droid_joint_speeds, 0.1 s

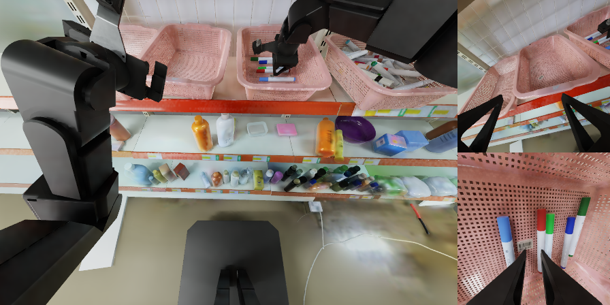R joints -86 21 92 -52 -50 50 53, 740 -143 30, 34 4 -94, 94 -1 34, 24. L joints 27 -24 -12 136 10 0 -89, 529 216 171, 93 0 -37, -15 -91 -39, 99. Torso joints 40. Base. Camera 218 26 338, 50 0 -87, 1 -100 0

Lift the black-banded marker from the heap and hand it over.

[0.00, 0.35, -0.05, -0.71, -0.41, -0.34, 0.61, 0.75, 0.00, 0.00, 0.00, 0.00, 0.00, 0.00, 0.00, 0.01, 0.000, 0.000, 0.000, 0.01]
